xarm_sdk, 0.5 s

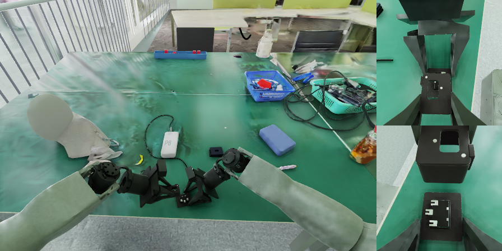R 495 56 13, -22 72 -66, 96 26 -4, 46. L 483 120 75, 17 -77 -61, -98 -22 1, 30. Base. Camera 155 61 624, 77 0 -64, -1 -100 0
right.set_servo_cartesian([494.8, 56.1, 13.2, -176.2, -48.9, 102.3])
right.set_gripper_position(434)
left.set_servo_cartesian([482.9, 119.6, 74.5, 179.5, -52.4, -77.1])
left.set_gripper_position(280)
base.move(0.0, 0.0, 0.0)

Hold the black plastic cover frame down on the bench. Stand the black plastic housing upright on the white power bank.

right.set_servo_cartesian([498.8, 55.6, 13.5, -176.7, -48.5, 102.0])
right.set_gripper_position(587)
left.set_servo_cartesian([537.7, 124.0, 74.8, 179.3, -51.9, -65.9])
left.set_gripper_position(0)
